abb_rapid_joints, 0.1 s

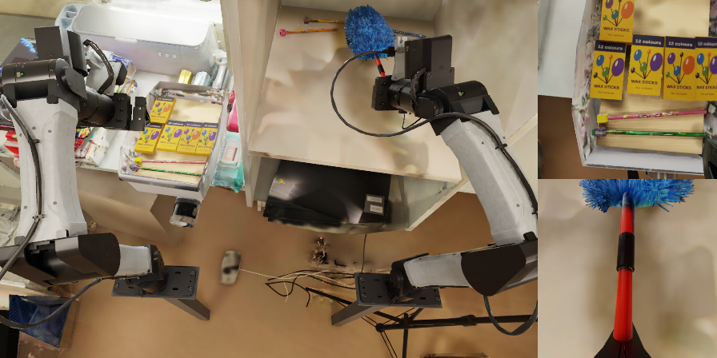R joints 18 78 89 -50 10 9, 372 -222 324, 78 6 -62, 8 -100 -1, 0. L joints 12 76 98 -83 7 11, 274 348 307, 50 -2 -87, -2 -100 1, 98. Camera -161 29 825, 50 0 -87, 3 -100 2
T_ROB_R: MoveAbsJ [18.1,78.0,88.6,-49.8,10.4,8.8], vmax, fine, tool0;
T_ROB_R: g_MoveTo 0.0;
T_ROB_L: MoveAbsJ [12.0,75.7,97.8,-83.1,7.0,10.8], vmax, fine, tool0;
T_ROB_L: g_MoveTo 98.2;

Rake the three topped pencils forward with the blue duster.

T_ROB_R: MoveAbsJ [8.0,81.4,90.8,-43.0,-8.3,-3.0], vmax, fine, tool0;
